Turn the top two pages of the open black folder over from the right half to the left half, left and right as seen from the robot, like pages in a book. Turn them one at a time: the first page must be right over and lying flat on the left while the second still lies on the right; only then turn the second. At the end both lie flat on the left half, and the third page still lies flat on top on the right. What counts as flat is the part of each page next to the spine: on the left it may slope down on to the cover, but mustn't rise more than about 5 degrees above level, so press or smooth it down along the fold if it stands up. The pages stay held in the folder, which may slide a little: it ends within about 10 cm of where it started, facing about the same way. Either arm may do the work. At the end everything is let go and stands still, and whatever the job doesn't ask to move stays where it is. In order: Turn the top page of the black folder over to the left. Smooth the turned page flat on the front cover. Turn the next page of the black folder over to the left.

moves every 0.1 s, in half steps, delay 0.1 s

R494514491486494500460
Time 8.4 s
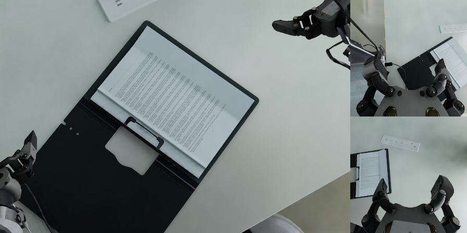C579 R551684342443561555570502571121e607672236 L424675275472559576593497537121e475670163

R487526479471488500460
R486528481467486499460
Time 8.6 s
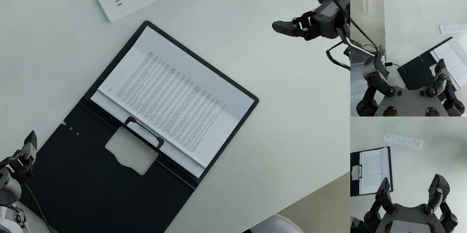C579 R550687340441565548568508573098e607672238 L424675275472559576593497537121e475670163

R486528481467486499460e539476557
R486530481467486499460e548470558
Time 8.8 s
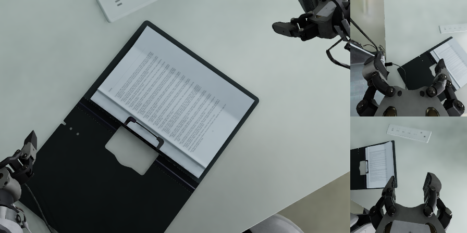C579 R548689337438569536564518575070e608670243 L424675275472559576593497537121e475670163

R493536478467486495464
R488536478466486497479
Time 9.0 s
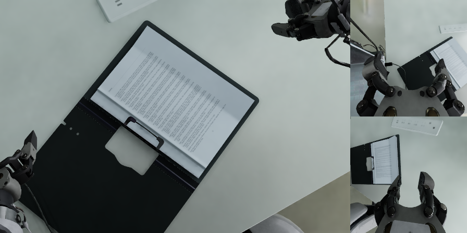C579 R546693334437573524560527575040e612668249 L424675275472559576593497537121e475670163

R483534479467486499492e518472556
R483534479467486499500e523466556
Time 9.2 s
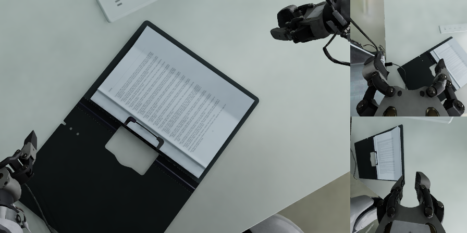C579 R544696331436576511556537574027e612666254 L424675275472559576593497537121e475670163

R491540477467486495500
R486542474466486497500
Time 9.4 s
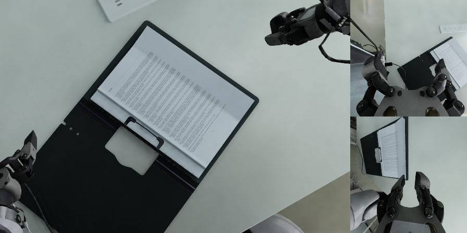C579 R543700328436577498552546572026e614663259 L424675275472559576593497537121e475670163

R480540472467484499500e506462559
R486546471466484497500e504458563
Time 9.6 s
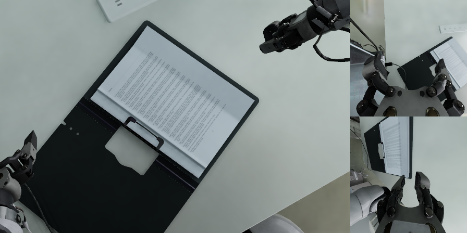C579 R540704325436575485548555568026e614660264 L424675275472559576593497537121e475670163

R486548474467484495500
R483548474472486495500
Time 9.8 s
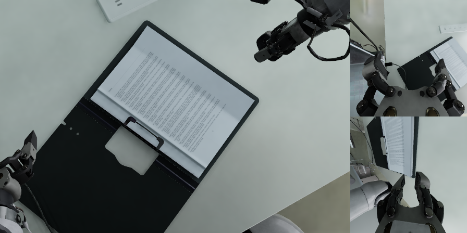C579 R538709321437573471545563563026e613657270 L424675275472559576593497537121e475670163

R482542476479488496500
R484536477483490496500
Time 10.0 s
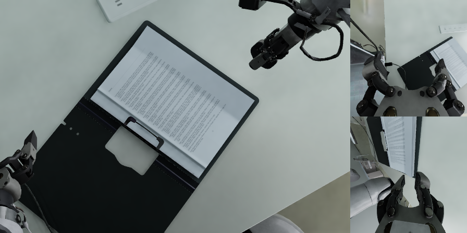C579 R537713318440570462543569559026e610654275 L424675275472559576593497537121e475670163

R488522485487492498500
R492518490491494499500e484484523
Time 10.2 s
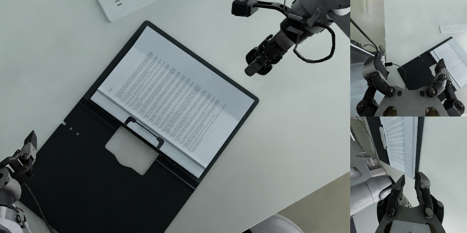C579 R535717316442568456541572556026e608653278 L424675275472559576593497537121e475670163

R494518491497496498500
R494518491497496498500
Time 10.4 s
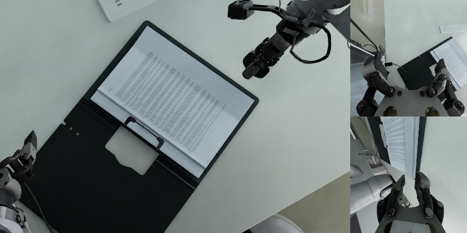C579 R535718314443567453540573555026e606652280 L424675275472559576593497537121e475670163

R493514493
R493510493496498499500e492486516
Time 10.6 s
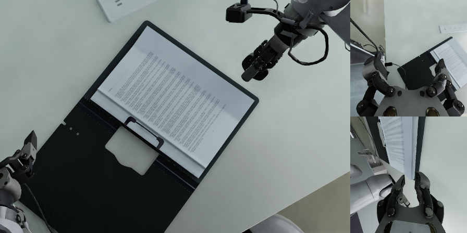C579 R534720314444567451540573555026e605651280 L424675275472559576593497537121e475670163

R493510493e494480520
R499514497498496496500
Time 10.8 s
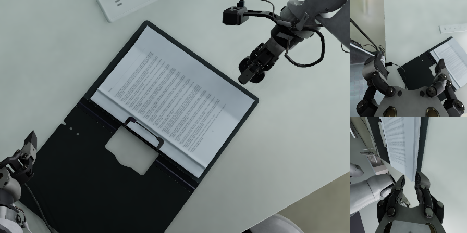C579 R533721312443566450539575553026e604651281 L424675275472559576593497537121e475670163

R499512497
R495506497
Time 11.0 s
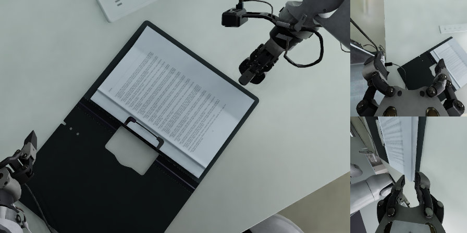C579 R533722312445566449540575553026e603650283 L424675275472559576593497537121e475670163

R497502498e501488510
Re501488510
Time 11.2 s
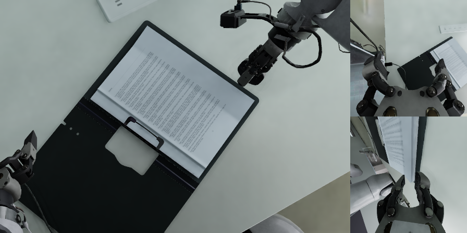C579 R532723312445565448539575553026e603649283 L424675275472559576593497537121e475670163

R505502503
hold
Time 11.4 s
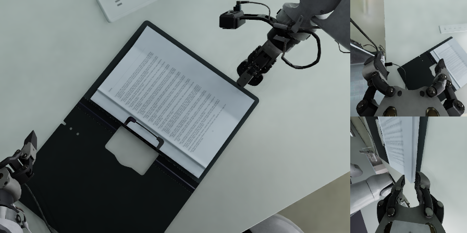C579 R532723312445566448540575553026e603648284 L424675275472559576593497537121e475670163

hold
hold
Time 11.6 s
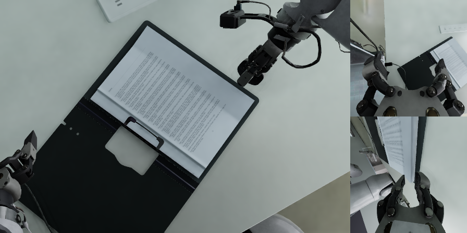C579 R533723312445566449540575553026e603648284 L424675275472559576593497537121e475670163

hold
R498498489
R495498479
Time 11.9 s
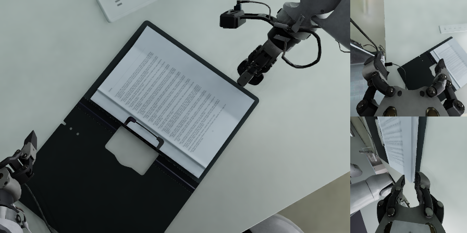C579 R532723312445566449540575553026e603648284 L424675275472559576593497537121e475670163

R496506478
R497510483
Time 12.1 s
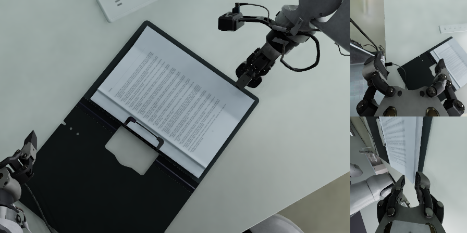C579 R531723310445566449539575554026e605649283 L424675275472559576593497537121e475670163

R496512488e503486509
R497510491e503484514
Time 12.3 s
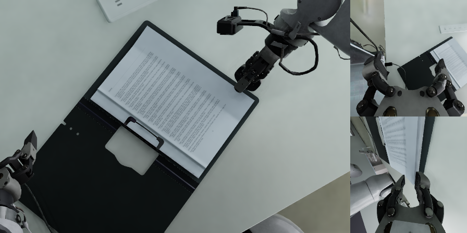C579 R530723308445565448539575553026e605649283 L424675275472559576593497537121e475670163

R503508495
R498506496
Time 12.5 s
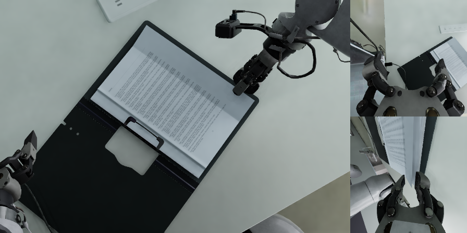C579 R530725307445566448539575553026e606647284 L424675275472559576593497537121e475670163

R493504493
R492502487
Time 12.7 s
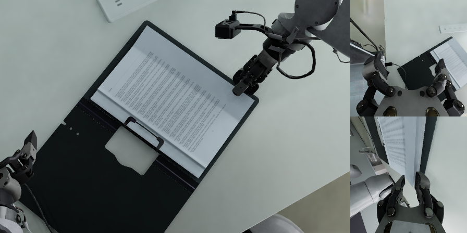C579 R530725307445566449539575553026e606647284 L424675275472559576593497537121e475670163

R493498486e507488507
R496498488e509486508
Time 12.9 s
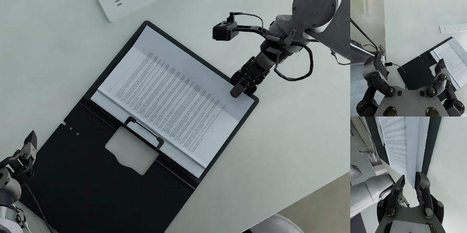C579 R529725305445565448539575553026e606647284 L424675275472559576593497537121e475670163

R501498496
hold
